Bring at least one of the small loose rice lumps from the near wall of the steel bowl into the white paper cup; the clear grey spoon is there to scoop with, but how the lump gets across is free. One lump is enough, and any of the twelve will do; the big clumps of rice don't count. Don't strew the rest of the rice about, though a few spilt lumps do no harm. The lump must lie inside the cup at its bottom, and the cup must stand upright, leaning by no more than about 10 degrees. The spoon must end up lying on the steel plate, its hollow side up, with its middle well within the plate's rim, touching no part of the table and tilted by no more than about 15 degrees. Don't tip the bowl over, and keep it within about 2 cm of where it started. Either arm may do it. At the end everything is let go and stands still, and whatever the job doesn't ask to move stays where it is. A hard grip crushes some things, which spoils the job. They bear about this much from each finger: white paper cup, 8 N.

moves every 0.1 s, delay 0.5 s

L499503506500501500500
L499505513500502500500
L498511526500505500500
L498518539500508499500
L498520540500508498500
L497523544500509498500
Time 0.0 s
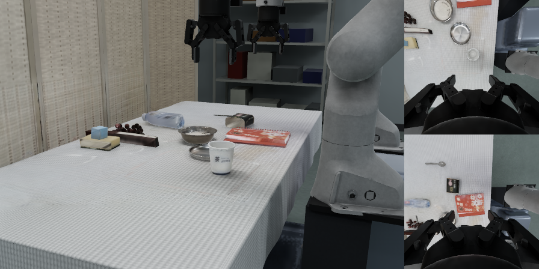C514 R556522625501600499592499461085e664436578 L506520508499600501593501462085e616437463

L496524546500509497500
L495523550500510497500
L496518541500508497500
L496519542500509497500
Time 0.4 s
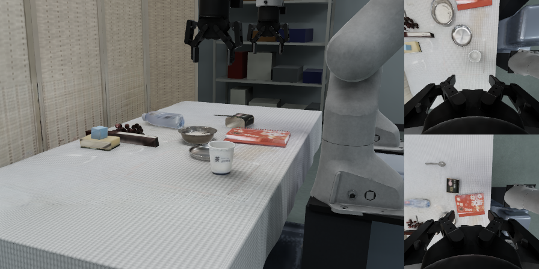C514 R556522625501600499592499461085e664436578 L506521513497600501591503458085e614436463

L495519543500509497500
L495521548500511498500
L496518540500509498500
L497519542500510497500
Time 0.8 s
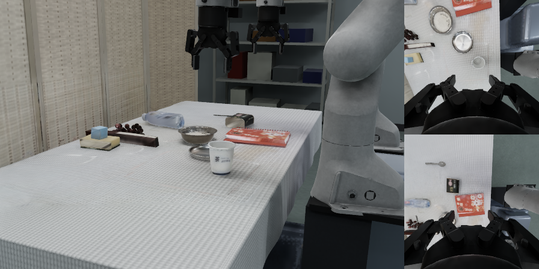C514 R556522625501600499592499461085e664436578 L505528526497600500586502449085e605432466

L496520543500511497500
L495522548501513497500
L496519540501511497500
L496521541500511497500
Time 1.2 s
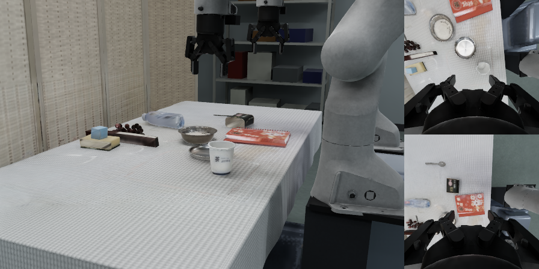C514 R556522625501600499592499461085e664436578 L503532537497600500581502442085e597430471

L496521543500512497500
L495522547500513498500
L496519540500511498500
L495521541499511498500
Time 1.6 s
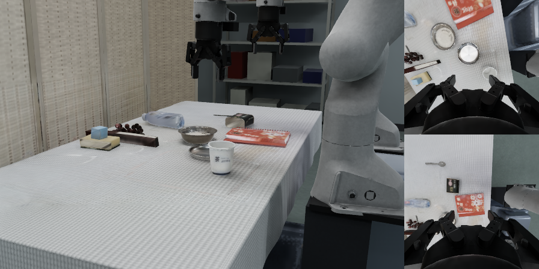C514 R556522625501600499592499461085e664436578 L502536547497600500576502435085e589428476

L494522541499512499500
L492523545499514499500
L494520537499512500500
L493521539499512499500
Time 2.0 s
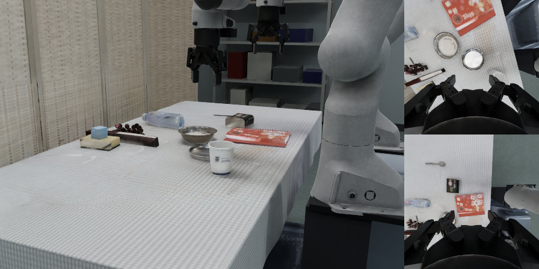C514 R556522625501600499592499461085e664436578 L501541559499600501568502427085e580428483

L493522541498512500500
L492523546499513500500
L494520539499511500500
L494522541499510499500
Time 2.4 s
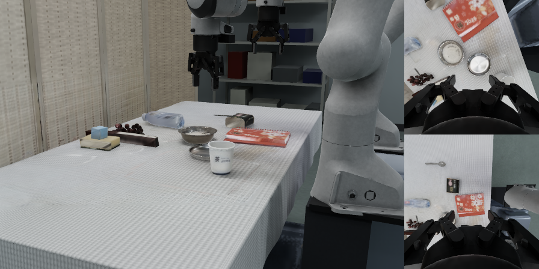C514 R556522625501600499592499461085e664436578 L501545569499600501562501421085e573429489

L493522539499510499500
L493520538499510500500
L494518533499509500500
L495517529499508500500
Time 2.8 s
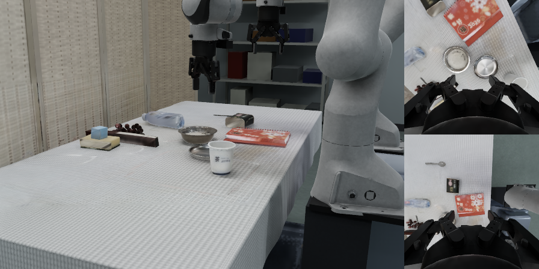C514 R556522625501600499592499461085e664436578 L499550581499600501553501415085e564433496

L496515525499507500500
L496513521499506500500
L496511518499506500500
L497510516499505500500
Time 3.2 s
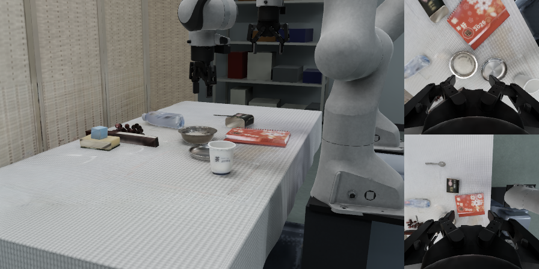C514 R556522625501600499592499461085e664436578 L498555591499600501546501411085e558436503

L497509513499505500500
L498509512499505500500
L498509512498505500500
L498509511498504500500
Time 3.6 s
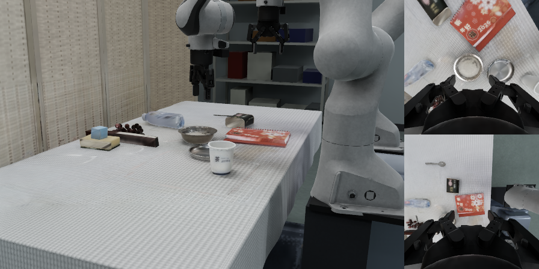C514 R556522625501600499592499461085e664436578 L497558596499600501543501410085e554439507

L499508509498504500500
L499507506498503499500
L499506504498503499500
L499505502498502499500
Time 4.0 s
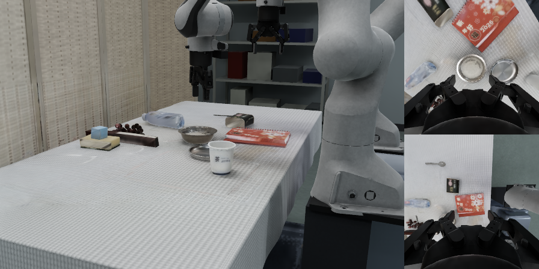C514 R556522625501600499592499461085e664436578 L497559599499600501540501409085e552441509

L500504501498502499500
L500504501498502499500
L500504501
L500503502
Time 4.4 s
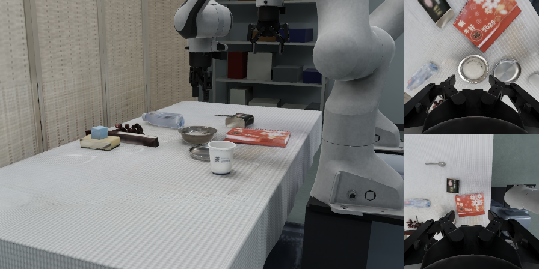C514 R556522625501600499592499461085e664436578 L496559601499600501540502408085e551442510

L500502501
hold
hold
hold
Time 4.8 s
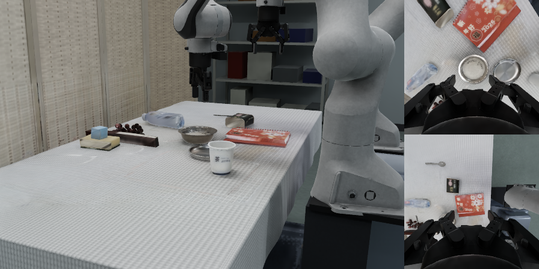C514 R556522625501600499592499461085e664436578 L496560601500600500539500408085e551442510

hold
hold
L501506501500500501460
L502513503500500501460
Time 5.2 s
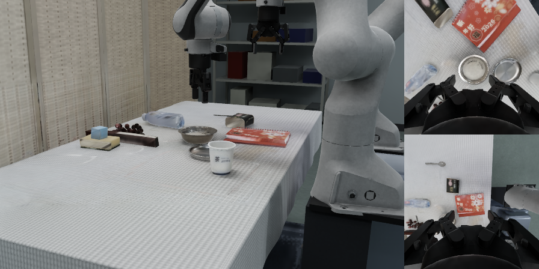C514 R556522625501600499592499461085e664436578 L496561602500600500538500407085e550443511

L503527508500500500460
L504539512501499500460
L502539513501498500472
L500539512501498501482
L498534510501497501500
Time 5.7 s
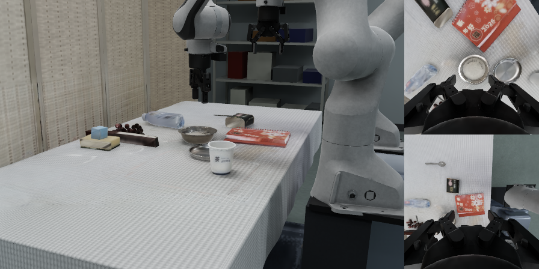C514 R556522625501600499592499461085e664436578 L496561602500600499537499407067e549444512

L496529509502497502500
L496523507502497502500
L496519506502497502500
L496516505501497502500
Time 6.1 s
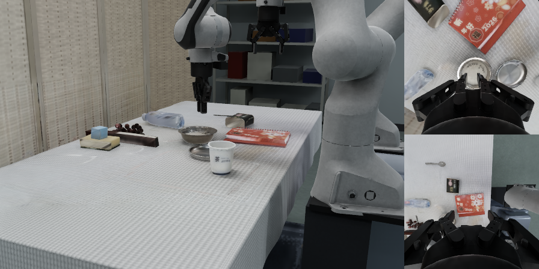C514 R556522625501600499592499461085e664436578 L498570603501600499535498406025e547446515

L496513504501496502500
L496512504501496502500
L496510504501496502500
L496510504502497502500
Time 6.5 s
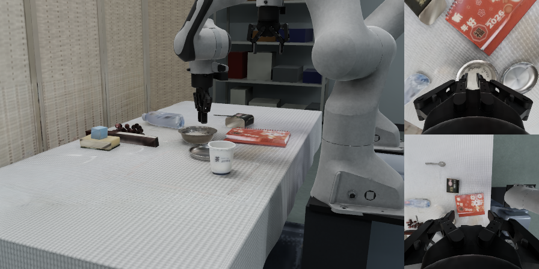C514 R556522625501600499592499461085e664436578 L499579605501600499535498406023e544451518

L496511504502497502500
L496510504502497502500
L496508503501497502500
L496506503501497502500
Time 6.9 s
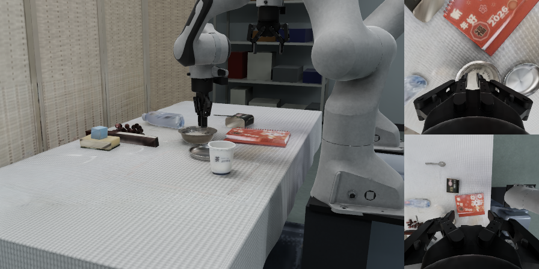C514 R556522625501600499592499461085e664436578 L499582605501600498535498406023e543452520

L496503503501497502500
L496502503501497502500
L496502503501497502500
L497502502501497501500
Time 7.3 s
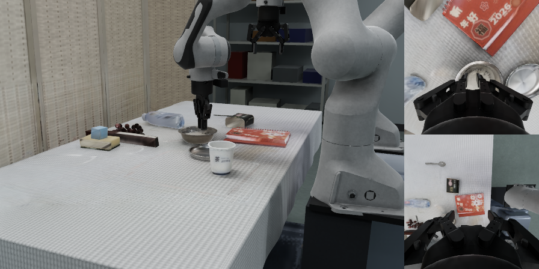C514 R556522625501600499592499461085e664436578 L499584605501600499535498406023e542453520

L499502502
L499502501
hold
hold
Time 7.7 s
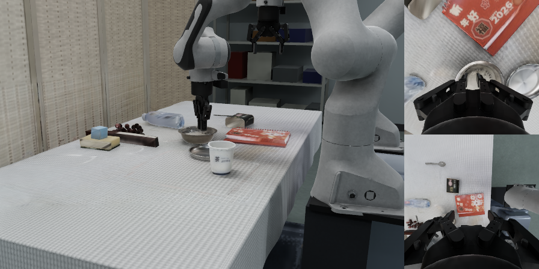C514 R556522625501600499592499461085e664436578 L498584605501600499536499407023e542454521

hold
hold
hold
L501501498
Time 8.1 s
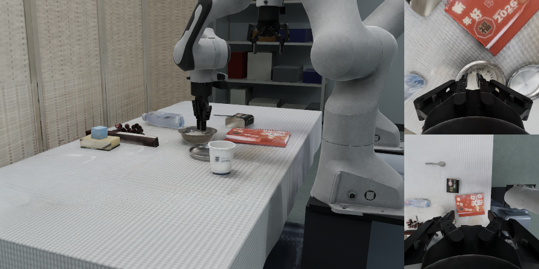C514 R556522625501600499592499461085e664436578 L497585606500600499538500407023e542454521

L501503497
L501505497
L501507497
L501508497
L501509498
L501506498
L501504498
L501502499
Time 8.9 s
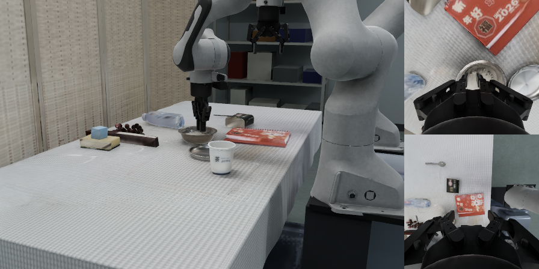C514 R556522625501600499592499461085e664436578 L497586606500600499538500407023e542454521

L501502499
L501502499
L501502499
L501502499
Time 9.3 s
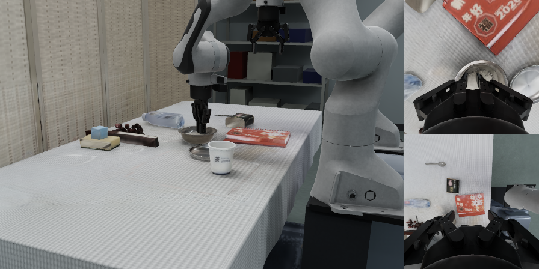C514 R556522625501600499592499461085e664436578 L497587605500600499538499408023e541455522

L501501499
L501501498
L501500498
L502500499
L502500499
L502500499
L501500499
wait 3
L500499499500500500477
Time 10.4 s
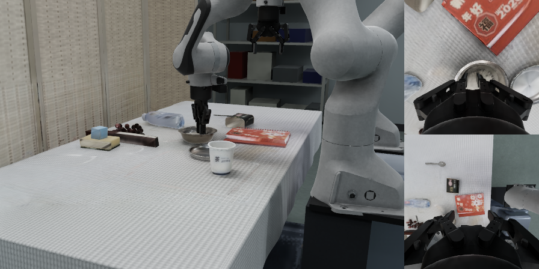C514 R556522625501600499592499461085e664436578 L497588606500600500538500407023e541455522

L500499499500500500477
L500499499500500500479
L500499498500500500494
L500499499500500500495
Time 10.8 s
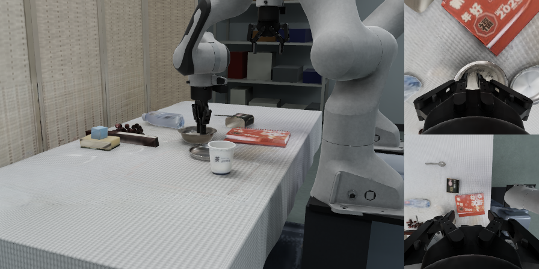C514 R556522625501600499592499461085e664436578 L497588605500600500538500407023e541455522

L500499499500500500495
hold
hold
hold
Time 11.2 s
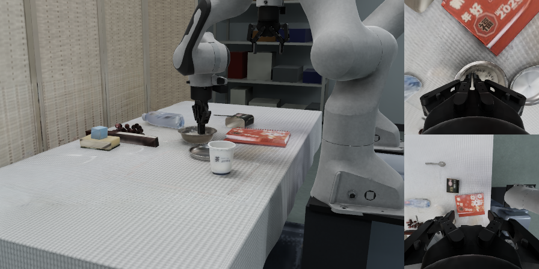C514 R556522625501600499592499461085e664436578 L497588606500600500538500407005e541455522

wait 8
L500494499
L500490499
L500477500
L500465500
L502448493
L505436487
L509443474
L512454463
L514468455500501497495
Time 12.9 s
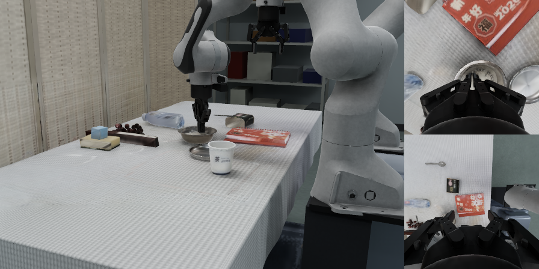C514 R556522625501600499592499461085e664436578 L497586605499600500538500407005e543454521

L516482450500501496495
L516490449500501496495
L516494450501501497495
L513496466
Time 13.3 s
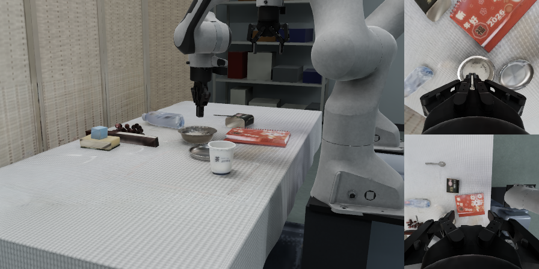C514 R556522625501600499592499461085e664436578 L496570603497600500538501408005e548446515

L512496467
L512496466
L512497461502501498495
L509496471
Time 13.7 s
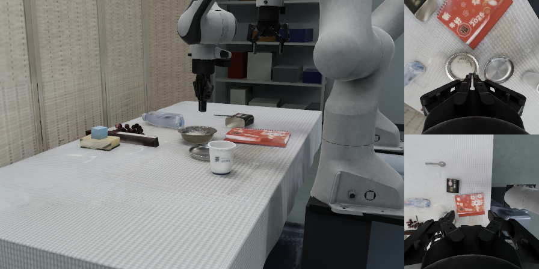C514 R556522625501600499592499461085e664436578 L499564586499600498539499408005e555438505

L509495468
L509495467
L510495461
L507495470
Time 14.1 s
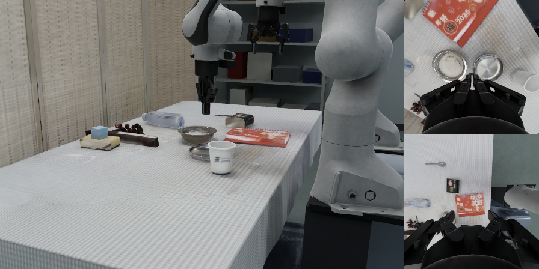C514 R556522625501600499592499461085e664436578 L502565575499600498538498408005e561434499

L507495467
L507494466
L508495460
L505495470
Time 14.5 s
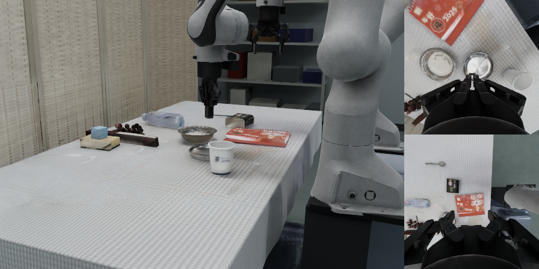C514 R556522625501600499592499461085e664436578 L505565564500600497538498408005e566431494

L505494468
L506494467
L507495461
L505495471
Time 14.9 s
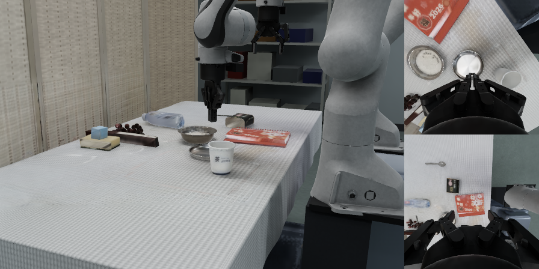C514 R556522625501600499592499461085e664436578 L507565553500600497538497408005e572430489

L504494470
L504493472
L503494473
L503494477
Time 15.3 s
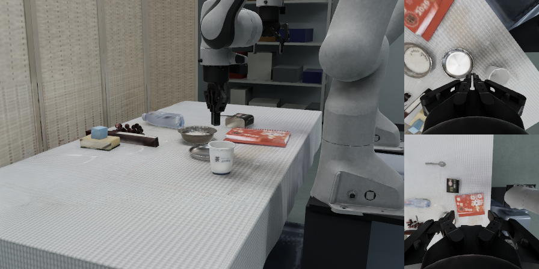C514 R556522625501600499592499461085e664436578 L510565541500600497538497408005e578428484

L502494480
L501494485
L500494488
L499494491
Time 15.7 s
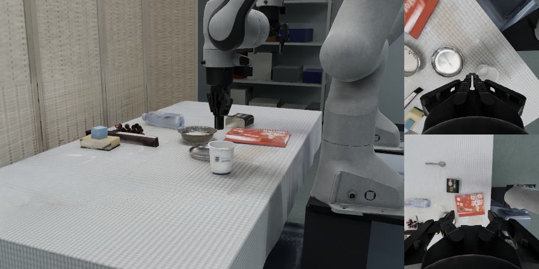C514 R556522625501600499592499461085e664436578 L512565531500600497538497408005e583428479

L498494492
L497494494
L497494494
L497494493
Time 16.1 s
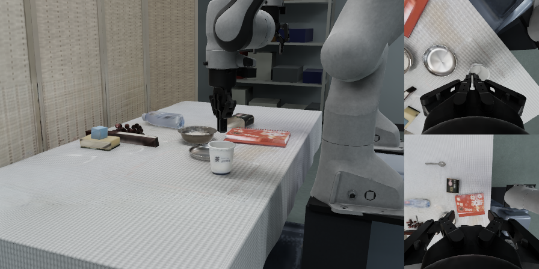C514 R556522625501600499592499461085e664436578 L513565525500600497539497408005e588428476

L497494494
L496494497
L496494499
L495494501
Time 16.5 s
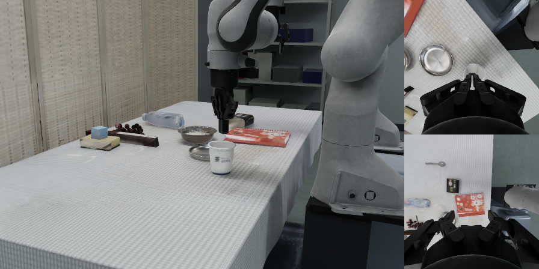C514 R556522625501600499592499461085e664436578 L514565522500600498539498408005e590428474

L495494502
L495494502
L495495502
L496496502
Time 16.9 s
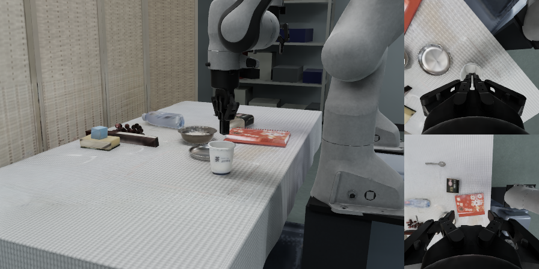C514 R556522625501600499592499461085e664436578 L515565520500600498539498408005e591428473

L498497502
L499498503
L500499503
L500500502
